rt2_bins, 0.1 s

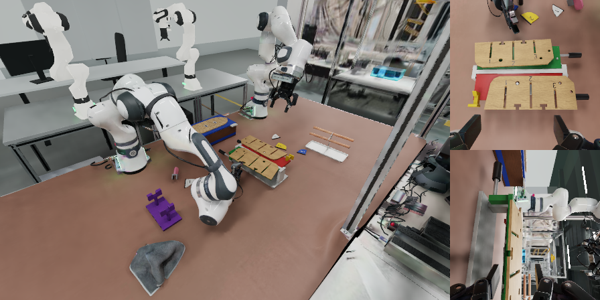R 490 -154 115, -44 90 -5, -5 3 100, 46. L 435 158 313, 5 -46 -89, -100 -7 -2, 85. Camera 1050 -716 775, -63 52 -58, 64 77 0

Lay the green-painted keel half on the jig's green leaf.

0 127 129 125 128 128 129 118 128 128 128 128 127 129 0
